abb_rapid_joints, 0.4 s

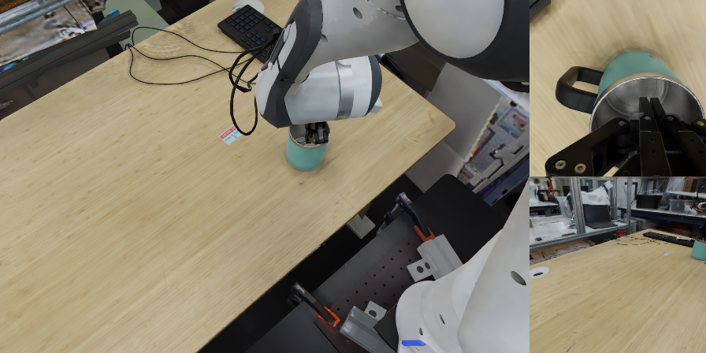R joints 8 18 -17 -148 25 164 -94, 421 -102 91, 0 1 -100, -86 51 1, 5. Camera 117 286 842, 35 -29 -89, -64 -77 0
MoveAbsJ [7.8,17.7,-16.9,-147.6,25.0,164.4,-93.6], vmax, fine, tool0;
g_MoveTo 4.6;

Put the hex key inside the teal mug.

MoveAbsJ [6.0,20.2,-14.8,-146.3,26.7,166.0,-95.6], vmax, fine, tool0;
g_MoveTo 0.2;
